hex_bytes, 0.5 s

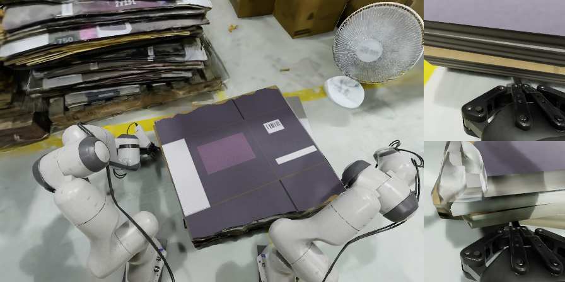R 684 1162 424, -76 64 -2, -10 -8 99, 1. L -300 1160 664, 58 72 38, 53 2 -85, 0. Camera 1191, 1 85 53, 100 -1 0

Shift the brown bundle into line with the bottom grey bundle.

9478327497A084780AFED90E7B97BA7E2836847FFD
